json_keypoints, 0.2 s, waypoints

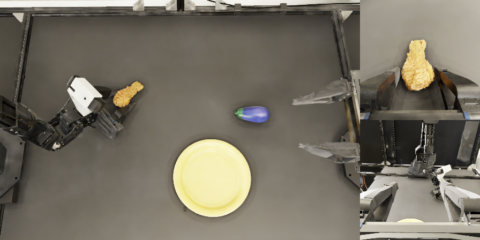R -4 -184 310, -2 100 4, 100 2 3, 63. L 160 147 16, 62 -62 -48, -71 -70 -1, 50. Camera -160 1 784, 32 1 -95, -1 -100 -1
{"right": {"points": [-1.4, -303.7, 305.6, -44.9, -184.5, 309.0, 37.7, -183.1, 311.7]}, "left": {"points": [85.6, 221.1, 73.3, 135.3, 122.2, 15.3, 184.8, 171.2, 16.0]}}

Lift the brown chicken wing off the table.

{"right": {"points": [-1.4, -303.6, 305.8, -44.9, -184.5, 309.3, 37.7, -183.0, 311.9]}, "left": {"points": [85.3, 221.5, 73.4, 150.9, 138.6, 15.4, 169.0, 156.8, 15.5]}}
